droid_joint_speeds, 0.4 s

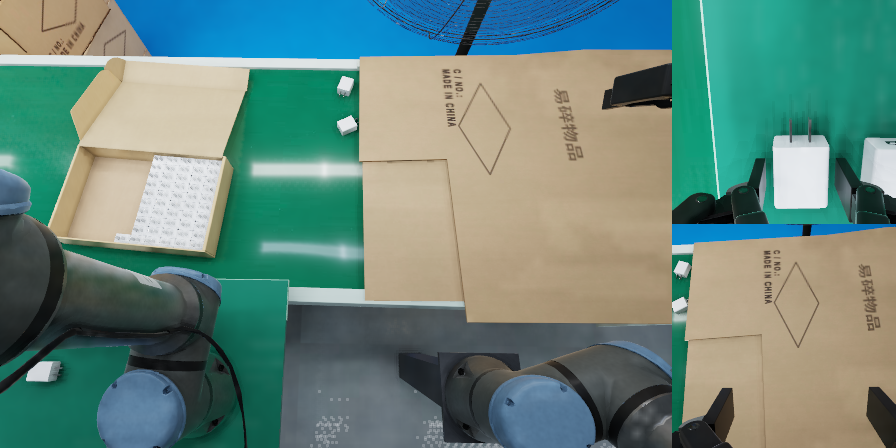R joints -73 -54 -112 -77 82 16, 370 -345 423, 48 -1 -88, -3 -100 -1, 87. L joints -5 -88 -144 -39 90 174, 162 597 21, 0 0 -100, -100 0 0, 49. Camera 109 4 760, 31 1 -95, 2 -100 -1

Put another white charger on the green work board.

[0.00, 0.00, 0.00, 0.00, 0.00, 0.00, 0.00, 0.00, 0.12, 0.05, -0.17, 0.00, -0.01, 0.44]
